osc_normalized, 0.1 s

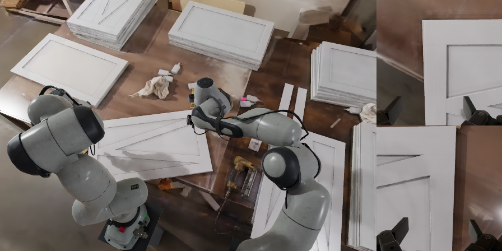R 534 132 94, -3 -2 -100, 49 -87 1, 88. L 263 668 105, -2 -1 -100, 49 -87 0, 88. Camera -43 -15 1203, 44 17 -88, 36 -93 0

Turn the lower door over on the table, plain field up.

[-0.069, -0.044, -0.035, -0.011, 0.020, 0.000, -1.00, -0.004, -0.004, -0.060, -0.011, 0.025, 0.002, -1.00]
